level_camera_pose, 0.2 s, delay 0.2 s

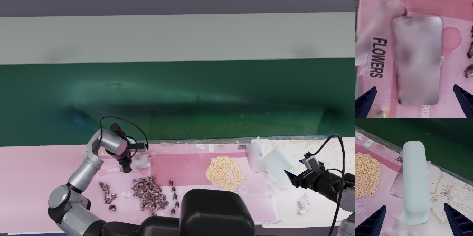R 502 996 270, -32 70 63, 85 -8 53, 80. L -227 1172 352, 17 99 4, 21 0 -98, 103. Camera 1234, 1 89 45, 100 -1 0
R626749318468570563585492553080 L443793338517599504521500402103

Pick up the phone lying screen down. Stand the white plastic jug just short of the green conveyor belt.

R621758325467570563585492553078 L447803338518598503520499402103
